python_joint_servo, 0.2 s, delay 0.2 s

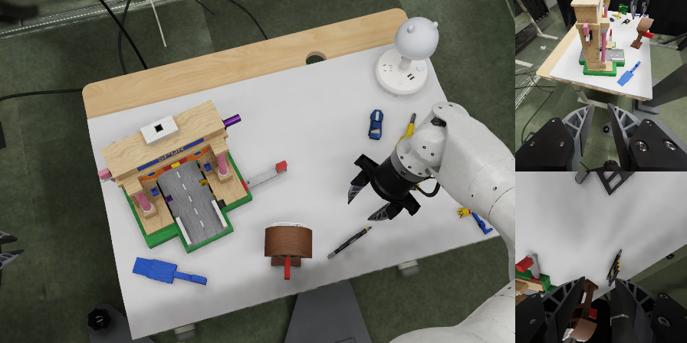R joints -53 -29 24 -68 177 38 -62, 318 -315 110, -15 46 -88, -85 -52 -12, 48. L joints 26 -15 2 -78 -39 -6 -56, 389 328 222, 15 -60 -78, -97 -24 0, 21. Camera 83 -37 1230, 31 -8 -95, -26 -96 0
right.servo_j([-0.925, -0.503, 0.419, -1.190, 3.088, 0.671, -1.083])
right.gripper.move(0.048)
left.servo_j([0.454, -0.257, 0.035, -1.362, -0.682, -0.105, -0.984])
left.gripper.move(0.021)

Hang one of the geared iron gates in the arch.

right.servo_j([-1.217, -0.533, 0.753, -1.213, 3.083, 0.535, -1.188])
left.gripper.move(0.022)
